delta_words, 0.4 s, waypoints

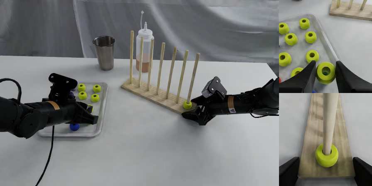R 183 501 485, -69 58 43, 54 2 84, 71. L -154 435 417, 32 61 72, 92 0 -40, 28. Camera 513, 1 67 74, 100 -2 0

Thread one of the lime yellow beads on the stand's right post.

R right 0 tipaway 0 close 8 L right 63 up 33 away 10 cw 7 close 16
